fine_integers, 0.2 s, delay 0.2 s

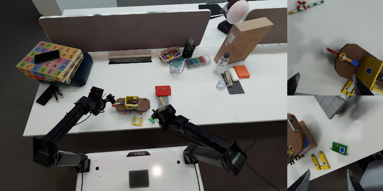R 219 -130 87, 44 35 -83, -57 -61 -56, 54. L 318 163 131, 42 -19 -89, 37 -86 36, 77. Camera -124 -36 981, 50 -3 -87, -7 -100 -1
21898,-13047,8736,-23998,9867,-3972,5386,31784,16285,13103,27264,6409,5418,7711

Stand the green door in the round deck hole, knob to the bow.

22242,-12840,7432,-20215,17025,-1292,4136,31054,19628,13804,27379,-1245,10332,8744
